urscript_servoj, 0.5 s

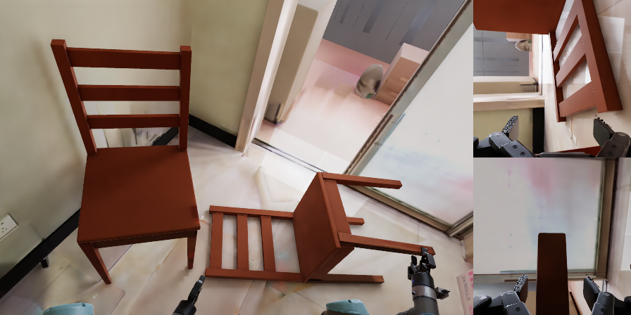R joints 7 -58 87 -201 -32 -97, 447 -978 406, 90 -42 -9, -8 4 -100, 66. L joints 8 -84 131 -29 37 76, 406 -71 157, 87 -45 -19, -17 10 -98, 87. Camera -10 8 1447, 66 -15 -74, -5 -99 16
servoj([0.1248, -1.0094, 1.5223, -3.5142, -0.5597, -1.6849]) # right
rq_move(63) # right
servoj([0.1453, -1.4707, 2.2897, -0.5039, 0.6441, 1.3307]) # left
rq_move(1) # left

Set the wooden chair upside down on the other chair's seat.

servoj([0.1083, -0.9705, 1.4877, -3.5891, -0.5211, -1.6248]) # right
rq_move(0) # left
